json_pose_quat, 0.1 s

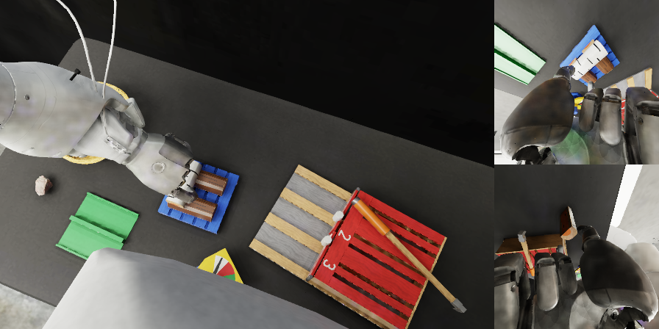R 243 -350 113, 0 1 -100, -83 -56 0, 50, tips -49 -67 197, -47 -128 196, -21 -78 98, -2 -81 93, 17 -87 81. L 389 203 94, 24 -1 -97, -1 -100 0, 46, tips -49 72 198, -47 126 196, -19 78 100, 0 81 94, 19 84 83. Camera 197 -11 842, 34 12 -93, 34 -94 0
{"right": {"position": [0.243, -0.350, 0.113], "rotation": [0.002, -0.883, 0.470, 0.001], "gripper": 0.050, "thumb": [-0.049, -0.067, 0.197], "index": [-0.047, -0.128, 0.196], "middle": [-0.021, -0.078, 0.098], "ring": [-0.002, -0.081, 0.093], "little": [0.017, -0.087, 0.081]}, "left": {"position": [0.389, 0.203, 0.094], "rotation": [0.002, 0.992, -0.006, 0.122], "gripper": 0.046, "thumb": [-0.049, 0.072, 0.198], "index": [-0.047, 0.126, 0.196], "middle": [-0.019, 0.078, 0.100], "ring": [0.000, 0.081, 0.094], "little": [0.019, 0.084, 0.083]}}

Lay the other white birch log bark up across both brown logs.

{"right": {"gripper": 0.053}, "left": {"position": [0.389, 0.203, 0.101], "rotation": [0.002, 0.993, -0.007, 0.122], "gripper": 0.048}}
